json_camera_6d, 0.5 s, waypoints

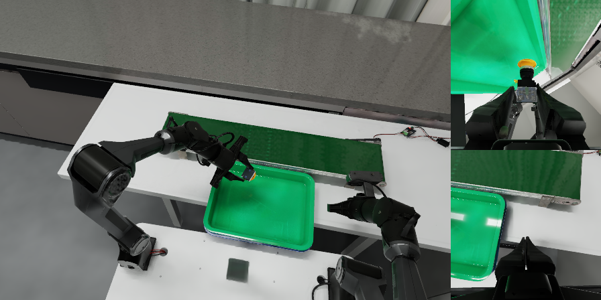R 344 156 800, 2 12 99, 100 2 -3, 0. L 59 64 834, 72 46 52, 54 -84 1, 35. Camera 866, -1 -57 -82
{"right": {"position": [0.344, 0.156, 0.800], "rotation": [0.025, -0.993, 0.119, 0.999, 0.022, -0.027], "gripper": 0.000}, "left": {"position": [0.059, 0.064, 0.834], "rotation": [-0.443, -0.268, 0.856, 0.537, -0.844, 0.013], "gripper": 0.035}}

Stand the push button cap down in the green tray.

{"right": {"position": [0.344, 0.157, 0.801], "rotation": [0.024, -0.991, 0.133, 1.000, 0.021, -0.022], "gripper": 0.000}, "left": {"position": [0.099, 0.094, 0.859], "rotation": [-0.672, 0.304, 0.675, 0.202, -0.801, 0.563], "gripper": 0.020}}
